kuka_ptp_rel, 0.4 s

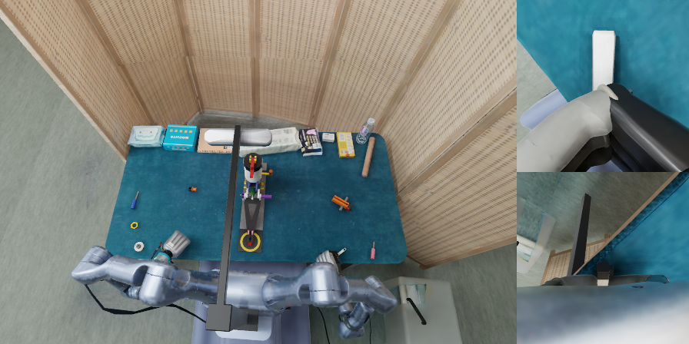R joints 4 -100 143 68 100 103 -72, 171 -364 7, 31 -39 -87, 79 62 1, 11, tips -8 105 111, -23 113 142, -29 85 92, -45 83 82, -60 78 70. L joints -13 -79 20 -96 86 72 51, 178 316 11, -7 5 -100, 86 -51 -8, 18, tips -3 95 111, 16 111 141, 19 65 66, 34 65 59, 50 71 53. Camera -83 -48 1322, 46 2 -89, 5 -100 0

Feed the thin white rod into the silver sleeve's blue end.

R: PTP_REL {A1 0.74, A2 2.91, A3 -2.04, A4 5.48, A5 -3.15, A6 3.66, A7 -8.88}
R: GRIP(0.0)
L: PTP_REL {A1 -6.07, A2 11.68, A3 0.45, A4 -18.98, A5 -4.72, A6 -2.99, A7 9.12}
L: GRIP(0.0)
